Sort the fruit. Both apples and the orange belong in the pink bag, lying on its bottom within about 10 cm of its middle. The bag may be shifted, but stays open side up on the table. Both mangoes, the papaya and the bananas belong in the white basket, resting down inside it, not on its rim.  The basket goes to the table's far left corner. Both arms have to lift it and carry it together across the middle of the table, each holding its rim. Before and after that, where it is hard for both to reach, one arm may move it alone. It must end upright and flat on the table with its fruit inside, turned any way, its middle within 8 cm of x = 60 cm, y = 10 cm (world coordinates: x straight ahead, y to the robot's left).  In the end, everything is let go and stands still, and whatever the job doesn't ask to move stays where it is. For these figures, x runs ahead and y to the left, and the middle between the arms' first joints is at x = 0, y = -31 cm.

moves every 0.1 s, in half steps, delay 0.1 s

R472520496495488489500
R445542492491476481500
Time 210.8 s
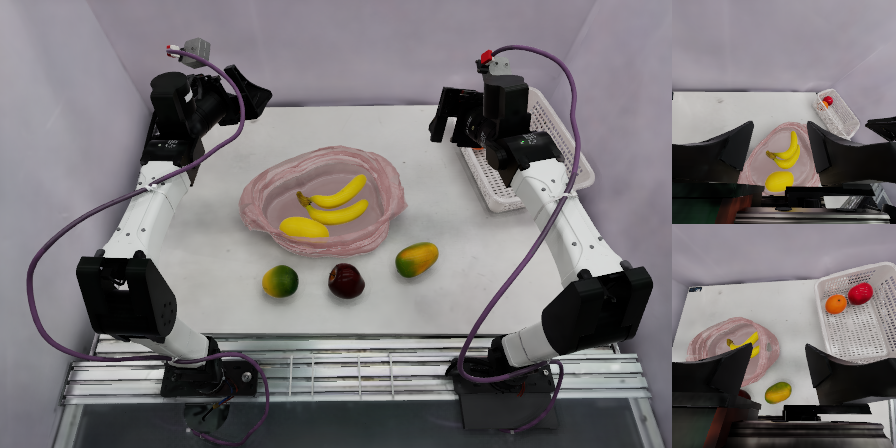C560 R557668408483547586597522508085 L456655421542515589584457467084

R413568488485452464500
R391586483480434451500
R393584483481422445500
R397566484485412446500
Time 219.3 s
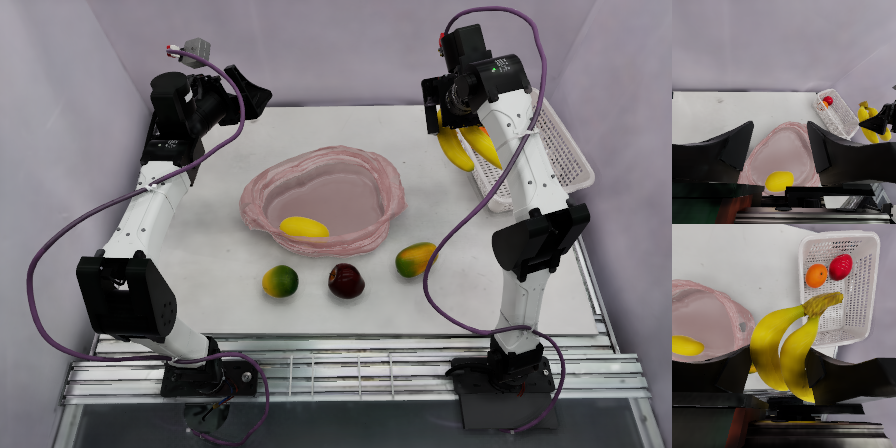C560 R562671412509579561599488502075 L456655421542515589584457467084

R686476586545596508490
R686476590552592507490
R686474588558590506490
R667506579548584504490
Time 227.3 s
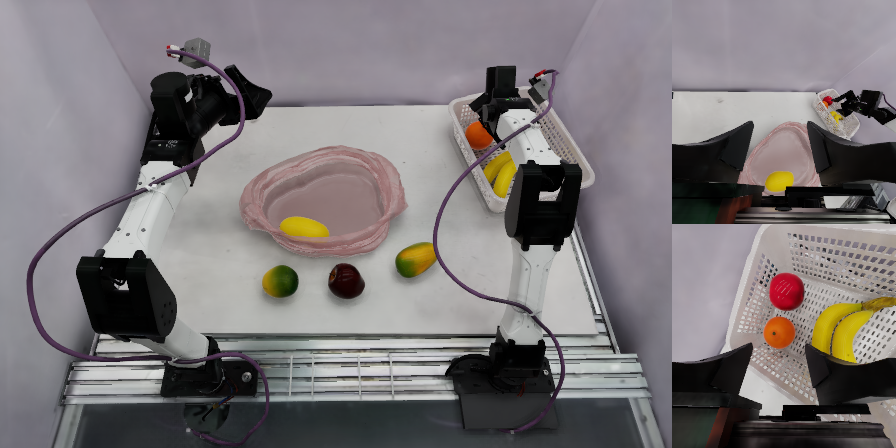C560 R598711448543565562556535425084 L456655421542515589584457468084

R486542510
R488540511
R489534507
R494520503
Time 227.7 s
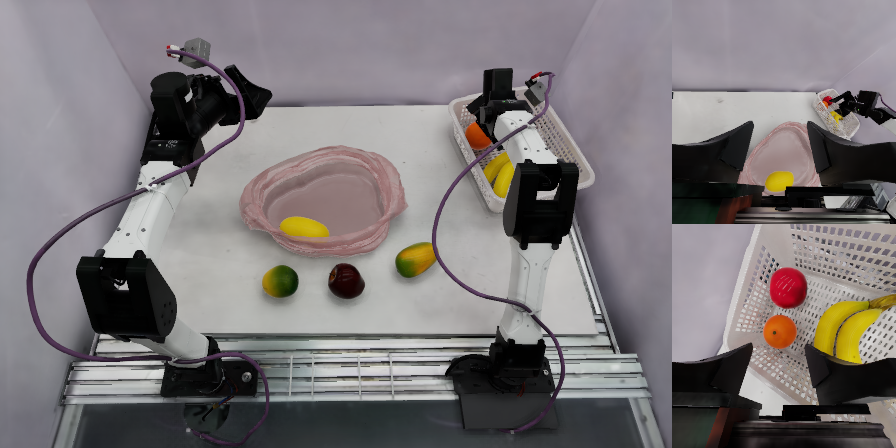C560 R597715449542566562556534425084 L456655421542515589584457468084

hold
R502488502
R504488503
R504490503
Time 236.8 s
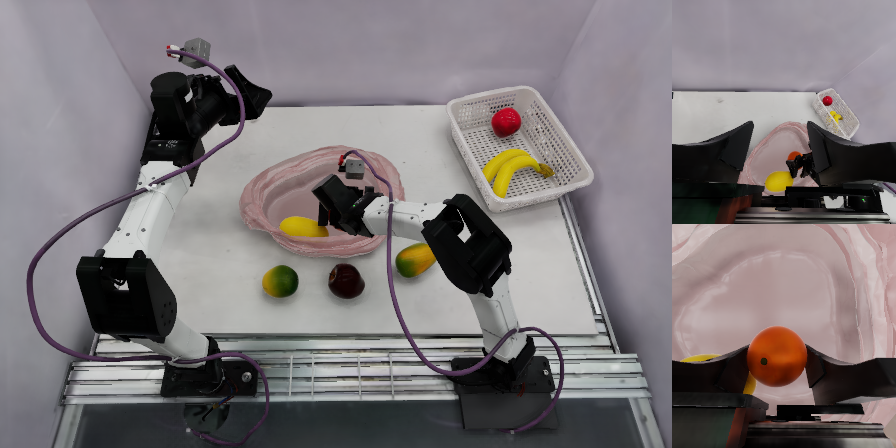C560 R500735397494571570599511498075 L456656421542515589584457468084

R506500513
R509500511
R507500511
R505500507
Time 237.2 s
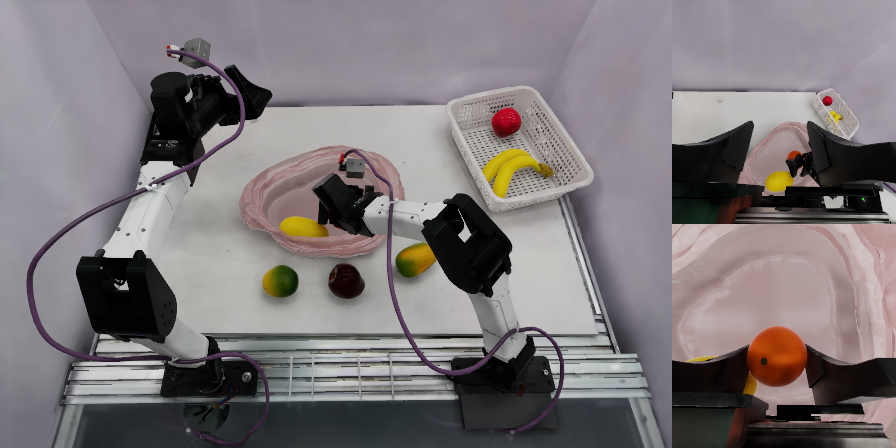C560 R501735399494570571599511497075 L456656421542515589584457468084

R501500504500498500514
R498500502500498500510
R496500501500498500509
hold
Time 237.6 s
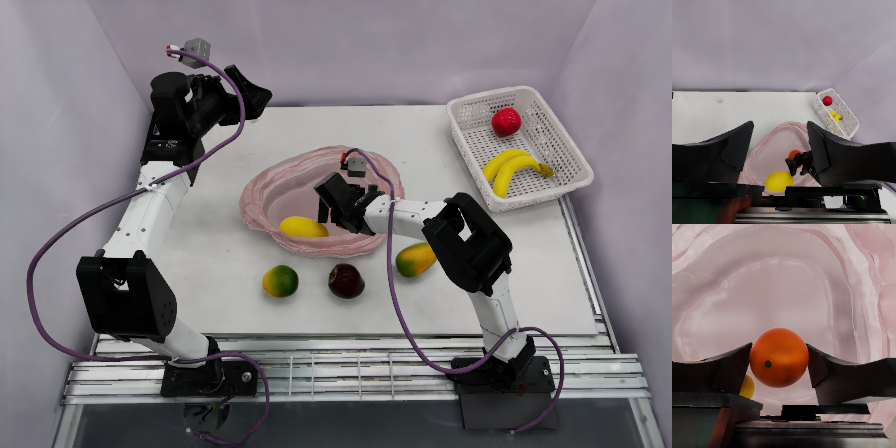C560 R501735399494570571599511497084 L456656421542515589584457468084

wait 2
R496498501
R496496501
R496498499
R496496501
R496496501
R496496501
hold
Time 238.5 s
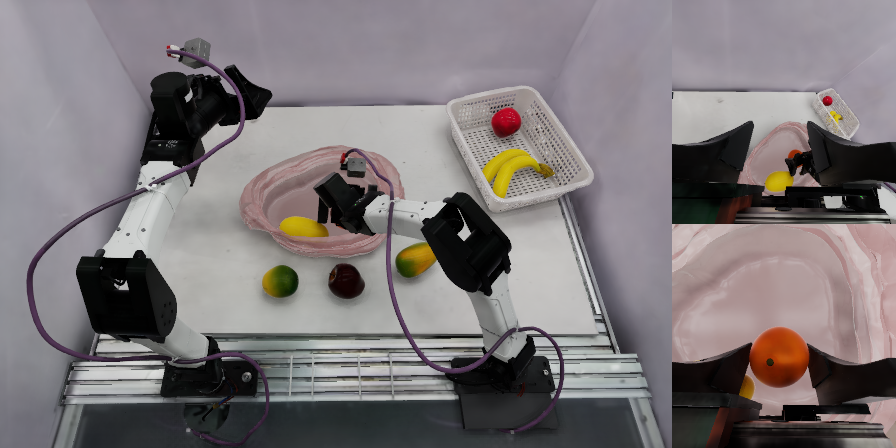C560 R501735400494570571599511497084 L456656421542515589584457468084

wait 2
R502468482
R504432468
R500406456489476494500
R491378450481452489500
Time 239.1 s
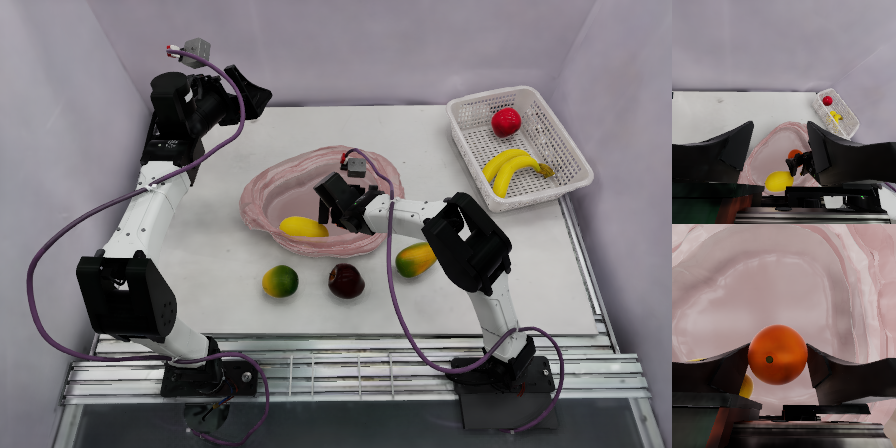C560 R502735398496572569600508498084 L456656421542515589584457468084

R478376455473424490500
R476400450468406486500
R483440447464394483500
R484466441462388483500
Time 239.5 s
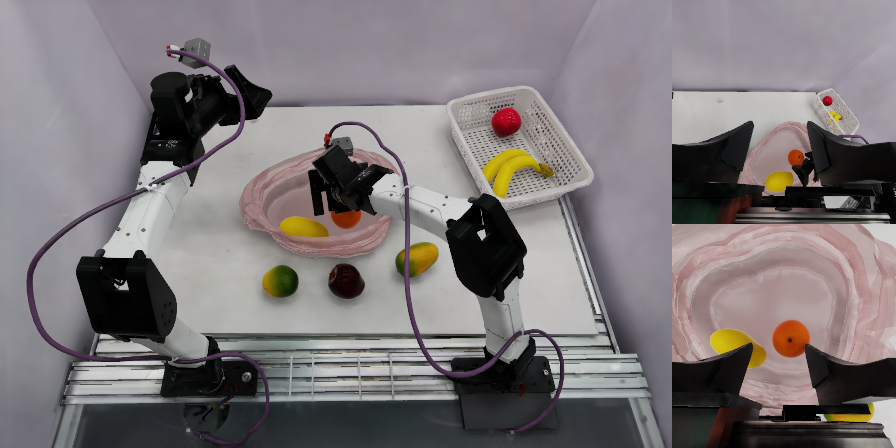C560 R497716395475579556594507533084 L456656421542515589584457468084

R470486441465382491500
R457508442466378497500
R450526441469378506500
R445526442474378517500
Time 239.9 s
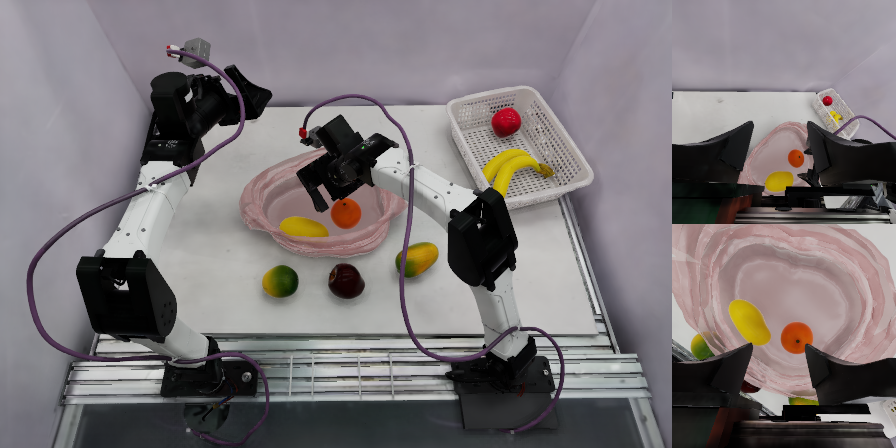C560 R490712393454584527565511575084 L456656421542515589584457468084

R447520444479394523500
R449514445484410528500
R467506449487440522500
R480498457488462516500
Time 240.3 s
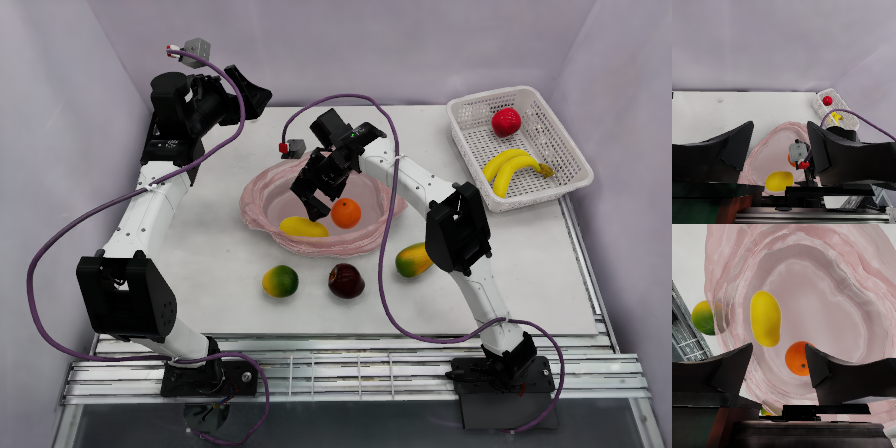C560 R483716390441580499527521594084 L456656421542515589584457468084

R490492466490478511500
R493490475491488507500
R495494477491492505500
R497496479491494505500
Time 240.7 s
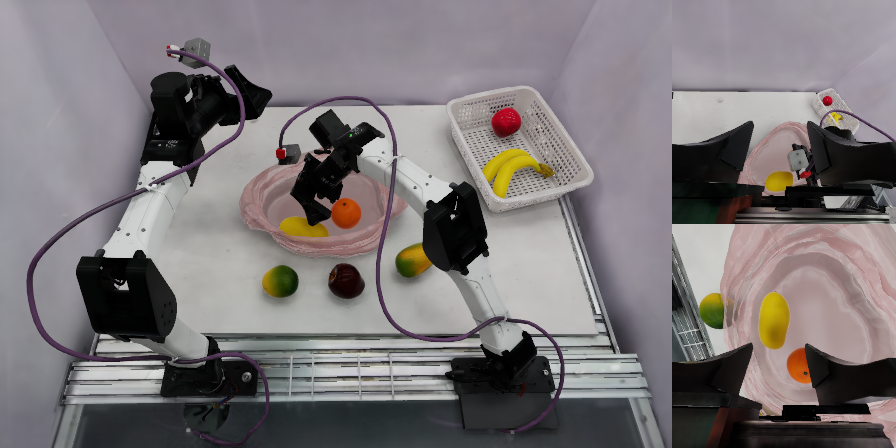C560 R482716388438579494519522596084 L456656421542515589584457468084

R496498481492496503500
R498500486494496503500
R501500492
R501502496
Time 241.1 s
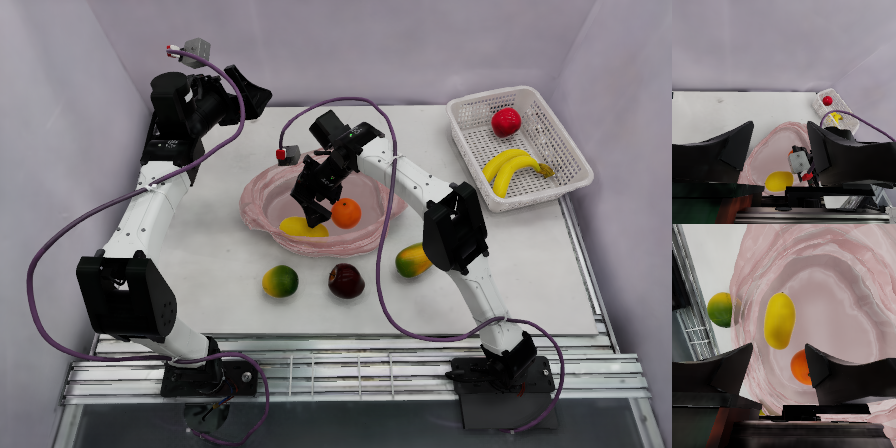C560 R482715387437577491517525595084 L456656421542515589584457468084

hold
hold
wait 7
R490524501500506498500
R480546501500512498500
